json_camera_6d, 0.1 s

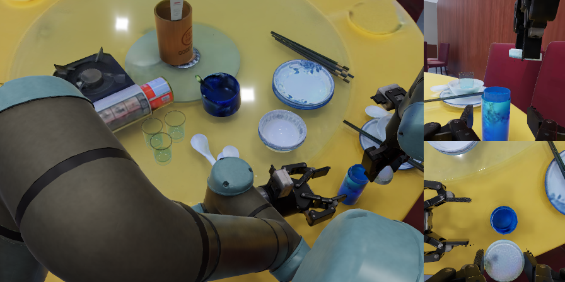R 340 59 849, -5 59 81, 92 -28 26, 50. L 263 94 917, 92 -20 32, 36 73 -58, 68. Camera 881, 2 -60 -80
{"right": {"position": [0.340, 0.059, 0.849], "rotation": [-0.381, -0.759, 0.528, 0.923, -0.282, 0.262], "gripper": 0.050}, "left": {"position": [0.263, 0.094, 0.917], "rotation": [0.119, -0.656, -0.746, 0.362, 0.728, -0.582], "gripper": 0.068}}

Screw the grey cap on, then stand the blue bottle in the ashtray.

{"right": {"position": [0.340, 0.061, 0.850], "rotation": [-0.375, -0.749, 0.547, 0.927, -0.285, 0.245], "gripper": 0.010}, "left": {"position": [0.264, 0.097, 0.920], "rotation": [0.126, -0.631, -0.765, 0.370, 0.745, -0.554], "gripper": 0.068}}
